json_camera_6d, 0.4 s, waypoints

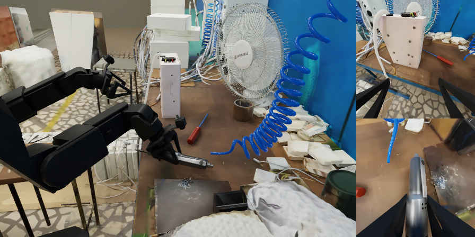R -4 121 820, 62 75 23, -24 46 -86, 39. L -206 -121 1026, 86 17 48, 37 43 -82, 99. Camera 546, 0 -88 -48
{"right": {"position": [-0.004, 0.121, 0.820], "rotation": [0.747, -0.477, -0.462, -0.237, 0.459, -0.857], "gripper": 0.039}, "left": {"position": [-0.206, -0.121, 1.026], "rotation": [0.349, -0.887, -0.302, 0.375, 0.427, -0.823], "gripper": 0.099}}

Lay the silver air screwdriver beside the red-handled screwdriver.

{"right": {"position": [0.000, 0.114, 0.817], "rotation": [0.733, -0.493, -0.469, -0.232, 0.467, -0.853], "gripper": 0.000}, "left": {"position": [-0.206, -0.121, 1.026], "rotation": [0.349, -0.887, -0.302, 0.375, 0.427, -0.823], "gripper": 0.099}}
